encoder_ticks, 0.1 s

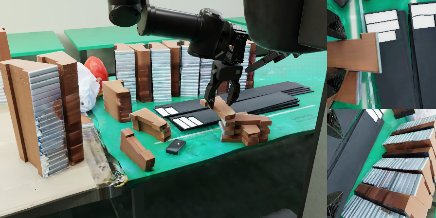R joints 4 -69 38 -119 -55 9 -14, 406 -216 169, 70 39 -60, 49 -87 0, 92. L joints -57 32 -105 -116 123 -1 77, 264 13 110, 21 -3 -98, -13 -99 0, 55. Camera -537 591 524, 83 -38 -40, -42 -91 -1
2090,1260,2482,696,1425,2148,1892,92,1401,2406,858,725,3443,2034,2927,55

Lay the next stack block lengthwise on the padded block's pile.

2090,1260,2482,696,1425,2148,1892,92,1416,2348,845,734,3433,2030,2951,40
